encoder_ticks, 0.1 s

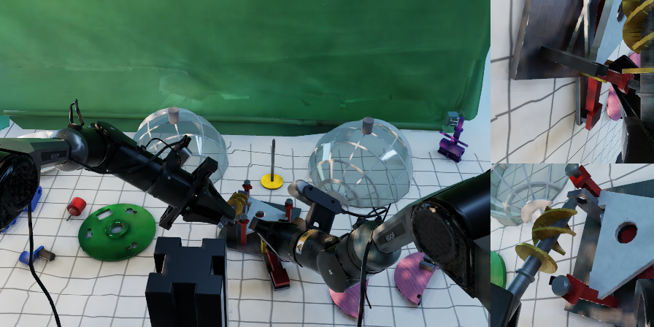R joints 33 111 -46 -1 -29 46, 393 -40 44, 70 46 -54, 7 -80 -60, 0. L joints -12 120 -81 -65 64 15, 388 36 91, -3 -82 -57, 17 -57 81, 12. Camera -228 -36 718, 76 5 -64, 6 -100 0
2429,3313,1522,2041,1713,2572,0,1913,3415,1122,1310,2775,2224,12

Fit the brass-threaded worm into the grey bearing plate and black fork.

2427,3318,1527,2028,1723,2579,0,1913,3423,1129,1307,2767,2228,0
